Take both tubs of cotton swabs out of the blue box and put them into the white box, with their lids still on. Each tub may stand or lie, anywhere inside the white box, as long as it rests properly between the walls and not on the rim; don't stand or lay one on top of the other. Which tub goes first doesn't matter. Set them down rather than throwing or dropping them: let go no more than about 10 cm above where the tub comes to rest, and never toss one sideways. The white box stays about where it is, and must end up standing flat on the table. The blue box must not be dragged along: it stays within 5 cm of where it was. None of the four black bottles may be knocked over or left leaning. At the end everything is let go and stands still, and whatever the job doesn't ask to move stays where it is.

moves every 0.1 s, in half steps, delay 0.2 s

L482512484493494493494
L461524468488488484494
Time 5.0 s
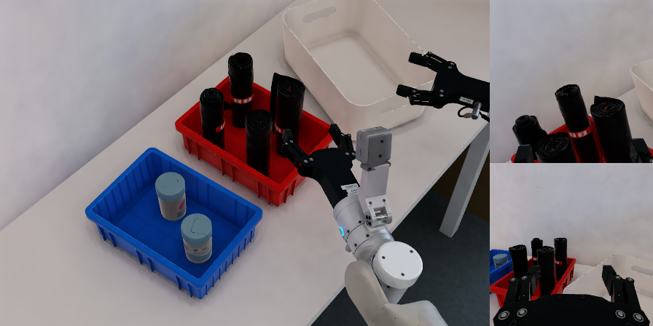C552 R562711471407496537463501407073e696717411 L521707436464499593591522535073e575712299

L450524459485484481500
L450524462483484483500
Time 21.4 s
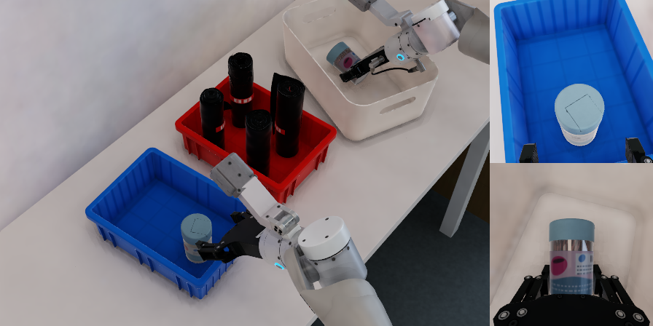C552 R550756518459580544427500431045e636685439 L485732405444563554569500572066e544682292

R497502494500500500505 L473538526
R500504497 L477530519
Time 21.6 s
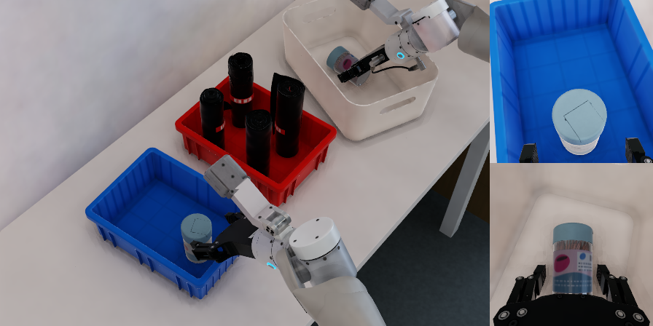C552 R549755518458579544427500431064e636684439 L482737408444563554569500572066e544683296

L487516512
L490512510
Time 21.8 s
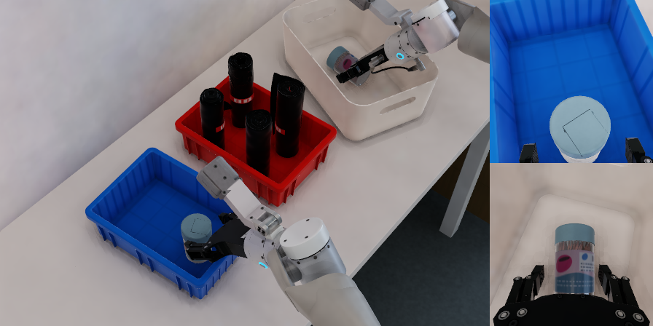C552 R549756518459580544427501431065e636684439 L480741410444563554569500572066e544684299

L488512511
L488512511
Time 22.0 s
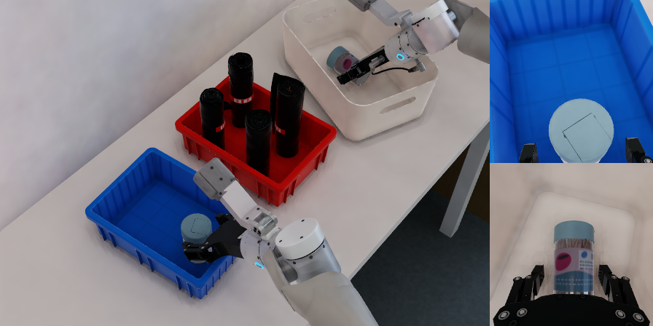C552 R550756518459580544427501431065e636684439 L479742411444563554569500572066e544685301

L490510510
L490508510
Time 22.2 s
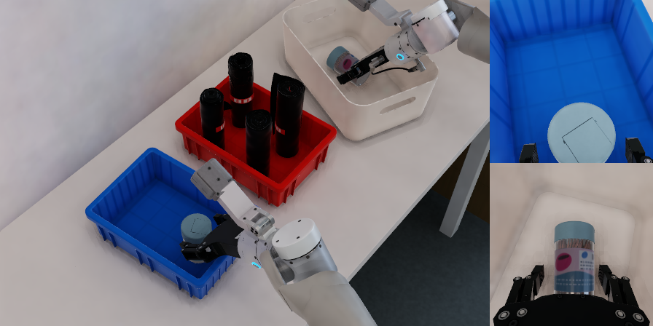C552 R549756518459580544427501431065e636684439 L478744412444563554569500572066e544685302

L491508508
L491508508
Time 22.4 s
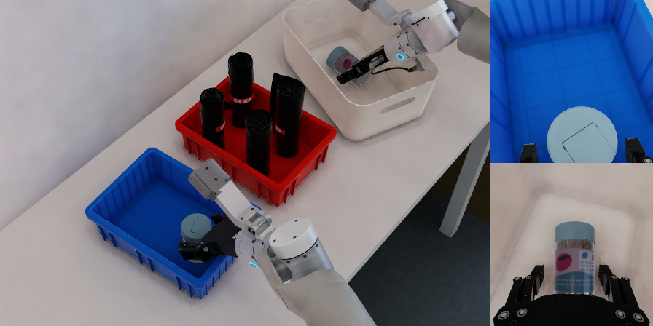C552 R549755518459580544427500431065e636684439 L477745412444563554569500572066e544686304

L491508508
L494504506500500500460
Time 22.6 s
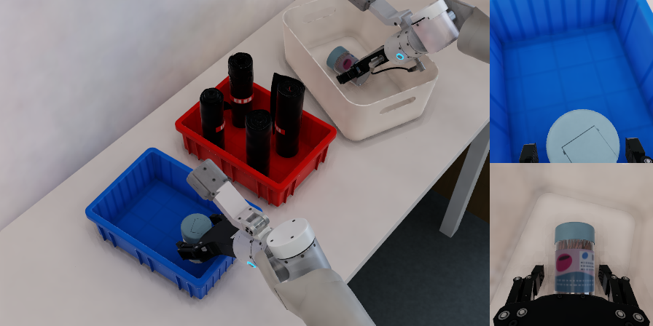C552 R549755518459580544427500431065e636684439 L476746413444563554569500572066e544686305

L497498503500500500460
L499496501500502500460
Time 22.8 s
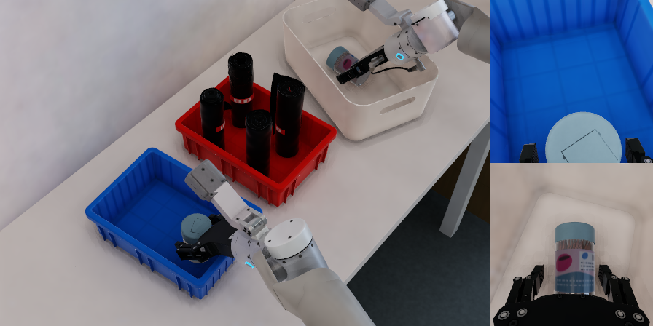C552 R549755518459580544427500431065e636684439 L476747413444563554569500572055e544686306

L499496501500502500460
L497496500500500500460
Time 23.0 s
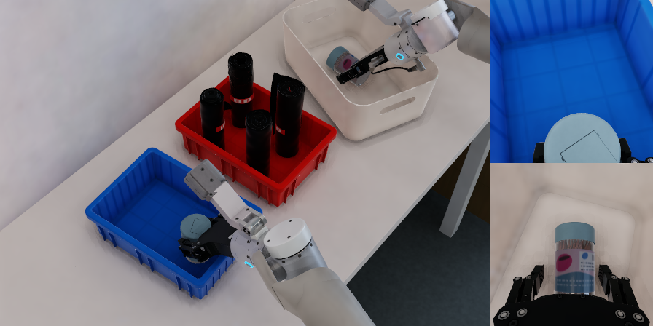C552 R549755518459580544427500431065e636684439 L476747414444563554570500572048e544686306

L496496498500498500460
hold
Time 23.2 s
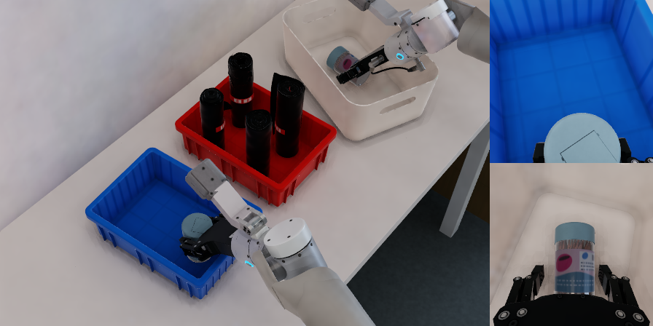C552 R549755518459580544427500431065e636684439 L476746414445563554570500572048e544686306

hold
hold
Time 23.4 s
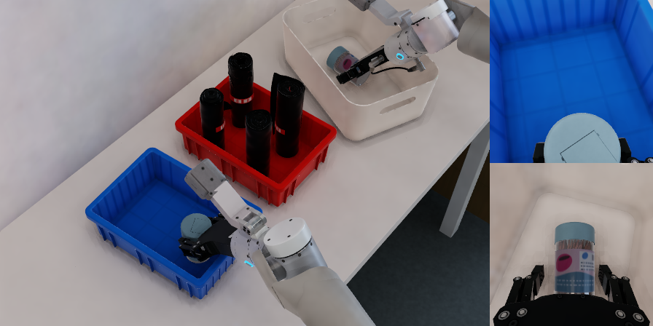C552 R549755518459580544427500431065e636684439 L476746414444563554569500572048e544686306

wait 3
R499462496504494507500 L504468502
R499424493510490516500 L507436502
R509402486514486523500 L518416507503504500490
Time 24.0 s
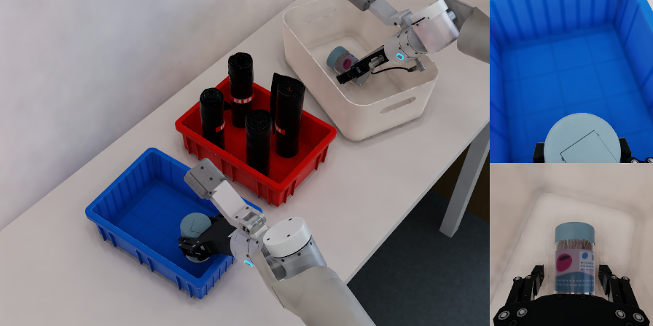C552 R548752517457579543429499430065e639687439 L477745413445564553569500572048e543685305

R513400471515484524500 L531416509501506499490
R515414458515486522500 L541430511500508494490
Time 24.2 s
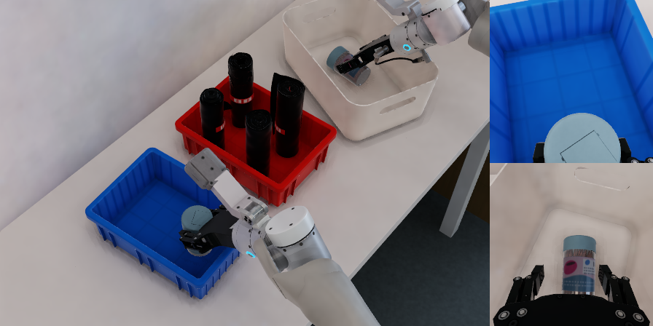C552 R548742516448573545432497427065e646694438 L478737414445564554570499572048e542683304

R514434448512488519500 L545440512502510493490
R515454441510488516507 L546456511500510492490
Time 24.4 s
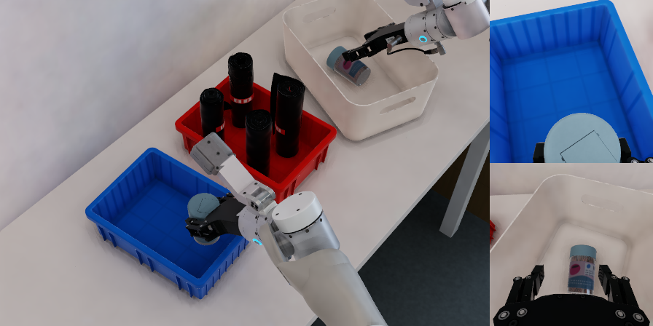C552 R549732512440566546437496423065e653700437 L482730415448565555571498570048e542681302

R518466441508490514507 L549466511500510492490
R518478435508490514500 L553474512502510490490
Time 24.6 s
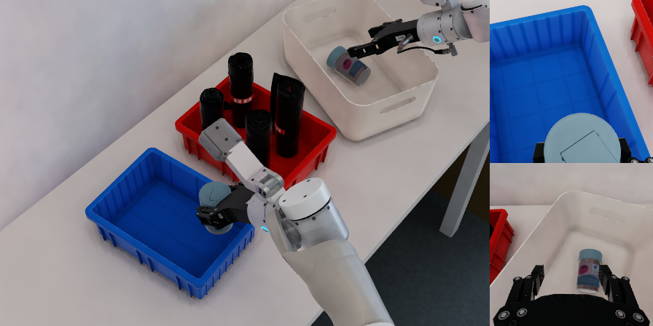C552 R550726506434560546440495420067e659705434 L487725416452567557574495567048e541680301

R518484432508490514500e567530477 L556478512502510490490
R518494430508488514500e570526477 L556482512500510492490
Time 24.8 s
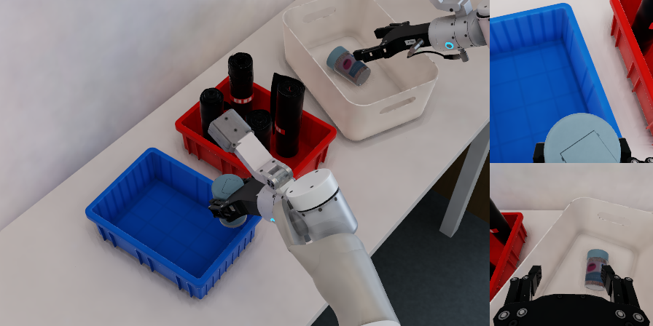C552 R552723500429555545443494418071e665708432 L493723417457569559576492565048e541679300

R520498431511488512500 L556486515499512490490e506512506
R517502425510490513500 L556486518499512490490e505512511
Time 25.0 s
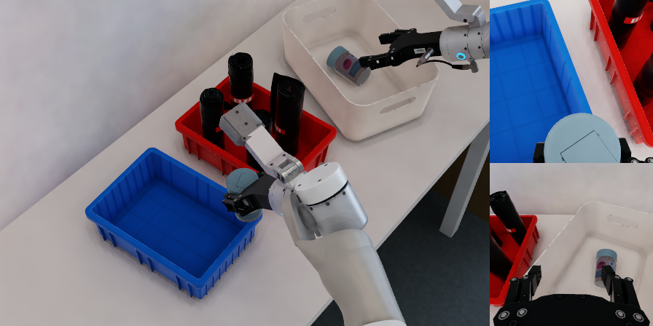C552 R553721493425549544447493416071e671711429 L498721418462570560578489562048e541680300

R514498425510490513500 L560486525500510489490
R514500425510488513500 L560486528502510490490
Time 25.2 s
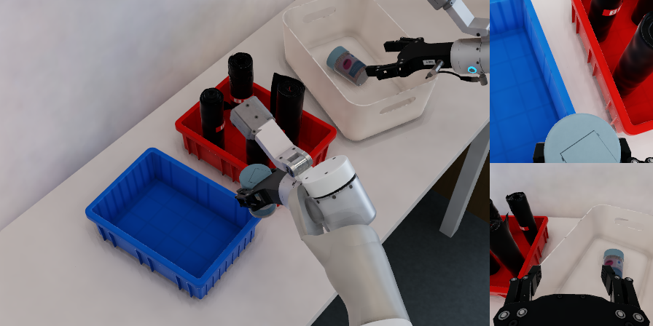C552 R555720486421543543450494414071e677713426 L503720420467572561580487559048e541680301

R514498425510488513500 L556482532502512490490
R513500424507488513500 L553482535500512489490
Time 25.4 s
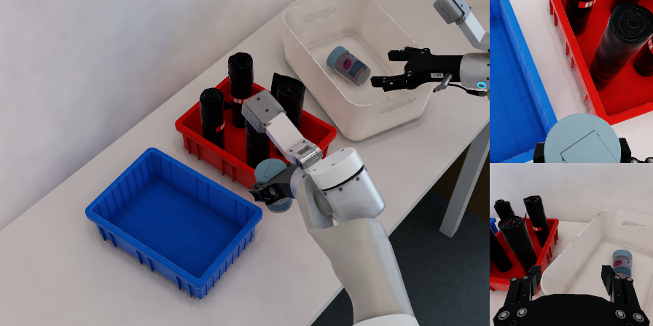C552 R556719479417537541454494412071e682715423 L509719422472573562581484556048e541681303

R509500422507488513500 L550480538502510490490
R509500425510490513500 L544482541502510490490
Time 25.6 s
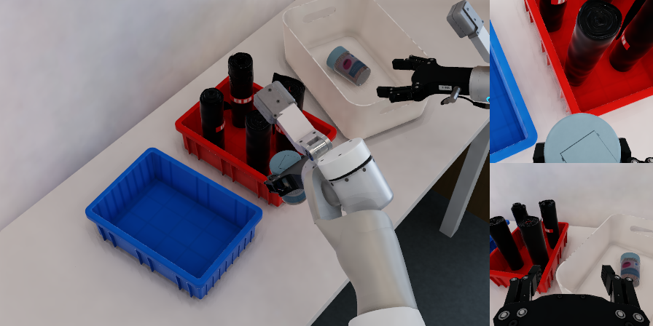C552 R557718472413531539458494410071e687716420 L515717425478574563583480553048e541681305

R507498424510488513500 L542482543499510490490
R504500424507488513500 L539482546499510490490
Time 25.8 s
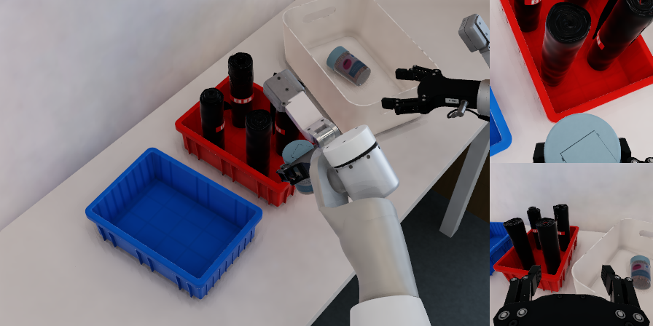C552 R557717465411525537461496408071e691716417 L520715429483575564584477550048e541681309

R502498424507488513500 L539484549502510490490
R492498422508488511500 L539486546500510489490e494478539
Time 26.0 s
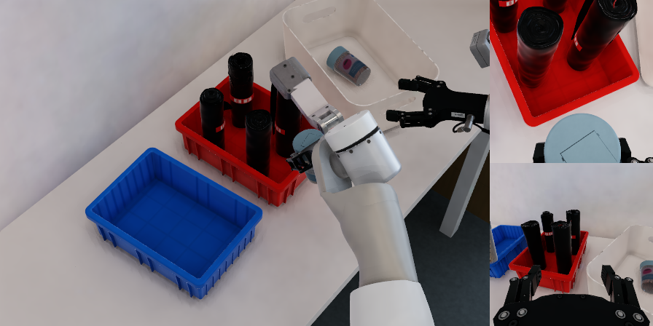C552 R557716458408519534465497407071e695716415 L523713433487576564584474547048e541681313

R485498426510488513500 L542486543499510490490e491472539
R463500447507490513500 L542484538500510492490
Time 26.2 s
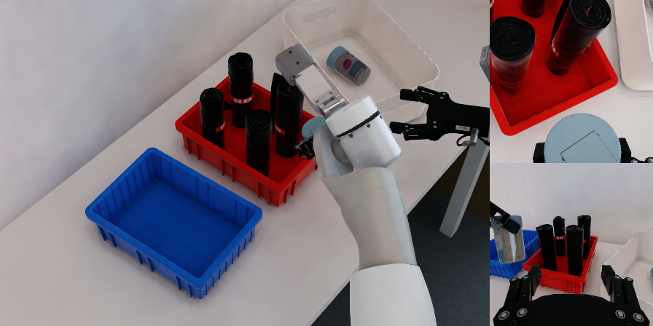C552 R557715450406513531469498405071e697716413 L528712438494576565585470544048e541679317

R448508466504492507500 L550488532499512490490
R462502484501496504500 L532496519500508494490
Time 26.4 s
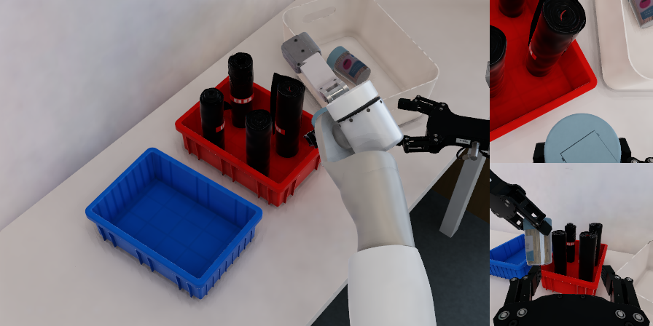C552 R554715444404507528472499404071e695717412 L532710442498576565585467541048e540677321

R486500494 L531496512502504496490
L535498505499504496490e494484503
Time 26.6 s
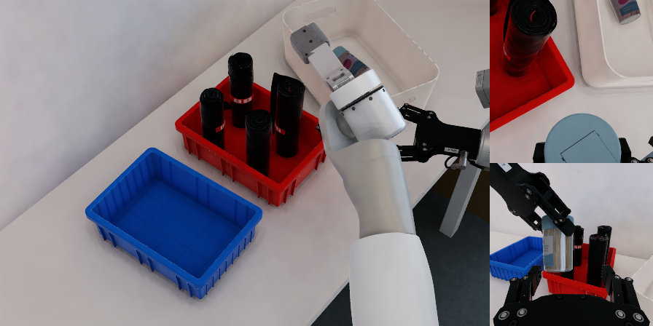C552 R549715443404505527473500404071e692717412 L536709444502576565586465538048e540677323

L542496507499508493490e493480504
L521496502
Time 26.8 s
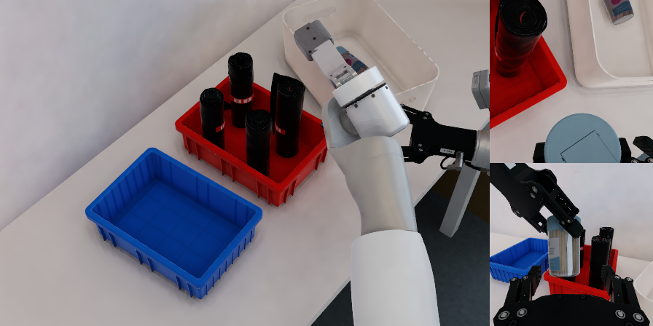C552 R549715443404505527473500404071e692718412 L539709445505576565585463537048e540676324

L513500499
L518502496
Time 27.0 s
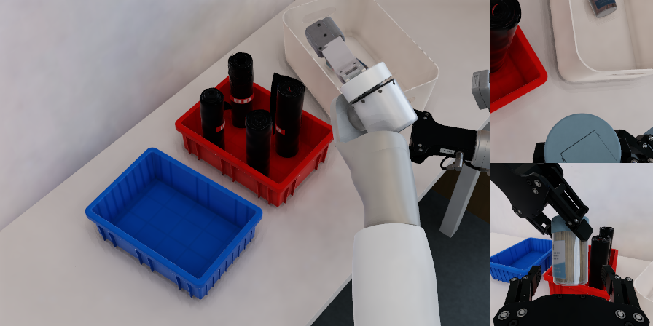C552 R549715443404505527473500404071e692718412 L542708445507576565585462535048e540674324

L521502496
L518504496e494488494
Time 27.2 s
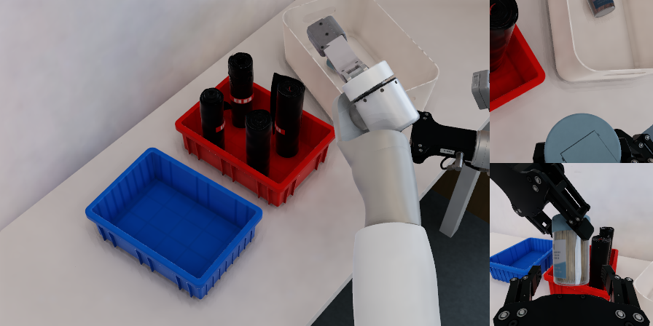C552 R549715443404505526474500404071e692718412 L543708445507576565585462536048e540674324

L516504496e493486493
L516500496500502500490
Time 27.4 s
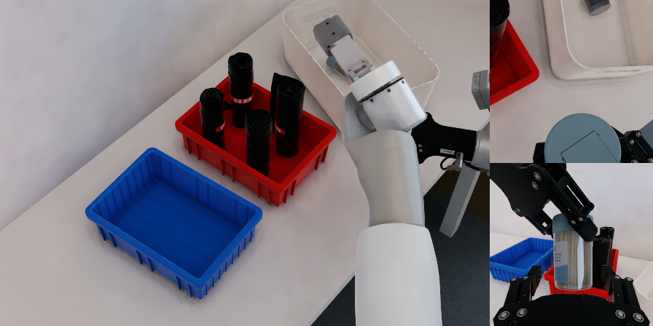C552 R549715443404505526474500404071e692718412 L545708445508576565585461536048e539674324

L516500496
L511502497
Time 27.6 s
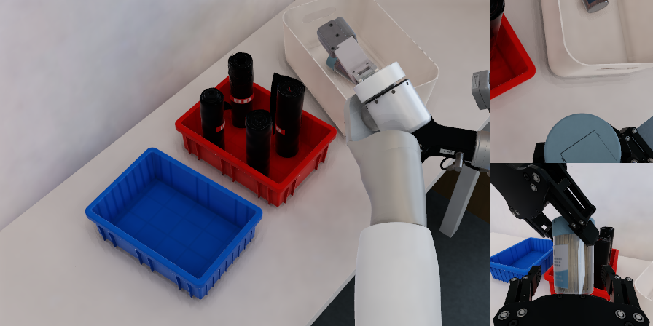C552 R549715442404505526474500404071e692718412 L546708445508576565585461535048e539673323

R500500500500500500460 L506504497
R500500500500500500460 L503504497
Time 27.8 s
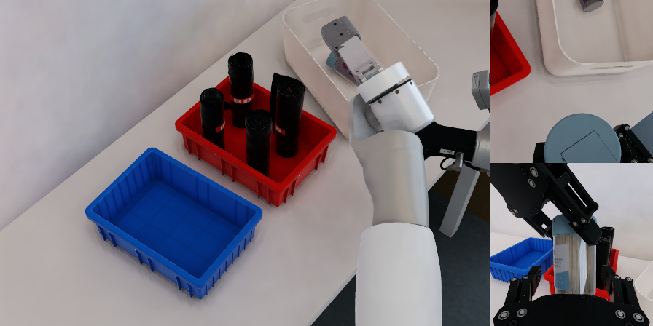C552 R549715442404505526474500404071e692718412 L547707445508576565585461535048e539673323

R500500500500500500460 L503504497
R499498496501500501460 L503504500
